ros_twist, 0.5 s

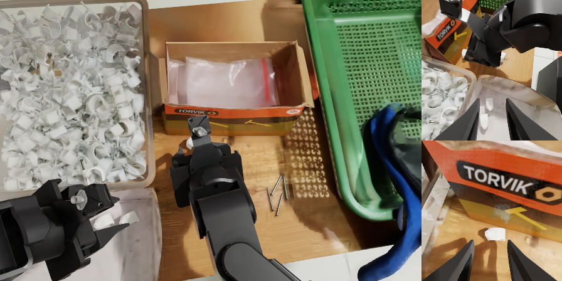R 562 -2 34, 71 11 -69, 18 -98 3, 41. L 456 116 136, 24 -71 -67, -95 -32 0, 32. Camera 373 56 709, 29 -12 -95, -10 -99 9

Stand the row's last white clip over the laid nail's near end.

right_twist: {linear: {x: 0.010, y: 0.002, z: -0.019}, angular: {x: 0.05, y: 0.03, z: 0.07}}
right_gripper: {position: 0.040}
left_twist: {linear: {x: 0.000, y: 0.000, z: 0.000}, angular: {x: 0.00, y: 0.00, z: 0.00}}
left_gripper: {position: 0.033}
